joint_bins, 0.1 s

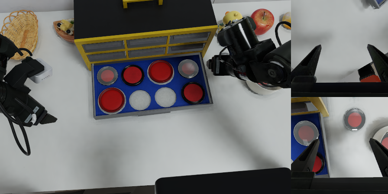R joints 30 105 -78 36 -18 29, 357 -194 98, 51 -5 -86, -6 -100 3, 90. L joints -6 94 -86 73 -6 34, 248 292 135, 12 -12 -99, -65 -76 2, 84. Camera 74 50 656, 34 -2 -94, -7 -100 0

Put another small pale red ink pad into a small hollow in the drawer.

123 134 129 119 123 137 254 128 128 128 128 128 128 232
